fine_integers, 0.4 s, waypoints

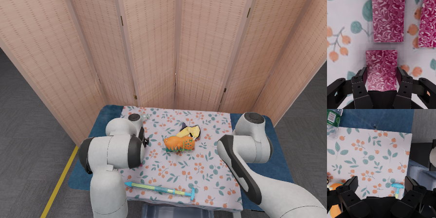R 331 -254 301, -2 0 -100, -100 3 2, 85. L 550 258 30, 0 2 -100, -6 100 2, 52. Camera -67 51 1134, 66 4 -75, 3 -100 -2
33071,-25449,30101,21857,-22418,-178,8495,54950,25764,3002,-979,31386,245,5238

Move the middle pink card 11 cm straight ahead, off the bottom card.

33072,-25449,30103,21857,-22418,-177,8494,56049,25675,1541,-1002,31444,9,6942
